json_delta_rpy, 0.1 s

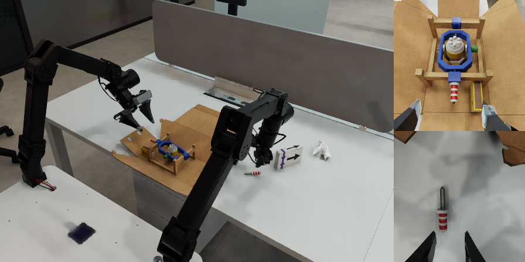R 466 -287 51, -6 16 -98, 85 52 3, 28. L 354 114 110, -2 -79 -61, -100 2 0, 60. Camera -411 -663 833, 67 48 -57, 58 -81 0

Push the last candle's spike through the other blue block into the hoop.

{"left": {"grip": 0.69}}
